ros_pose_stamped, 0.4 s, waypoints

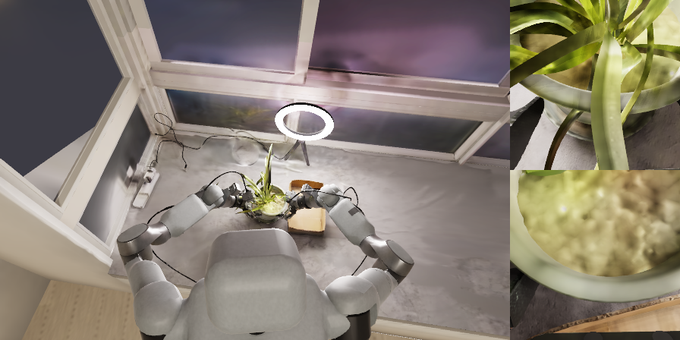R 539 -138 75, 24 60 -77, 92 -38 -1, 100. L 545 -38 87, 17 -63 -76, -97 -26 0, 100. Camera -95 -1 1406, 54 -2 -84, -5 -100 -1
right_pose: {position: {x: 0.5395, y: -0.1381, z: 0.0750}, orientation: {x: -0.782, y: -0.521, z: -0.284, w: 0.192}}
right_gripper: {position: 0.1004}
left_pose: {position: {x: 0.5447, y: -0.0381, z: 0.0875}, orientation: {x: 0.744, y: -0.570, z: 0.276, w: 0.214}}
left_gripper: {position: 0.1004}

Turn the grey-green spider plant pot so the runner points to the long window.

right_pose: {position: {x: 0.5305, y: -0.1069, z: 0.0984}, orientation: {x: -0.829, y: -0.400, z: -0.353, w: 0.169}}
left_pose: {position: {x: 0.5550, y: -0.0526, z: 0.0931}, orientation: {x: 0.647, y: -0.688, z: 0.226, w: 0.238}}
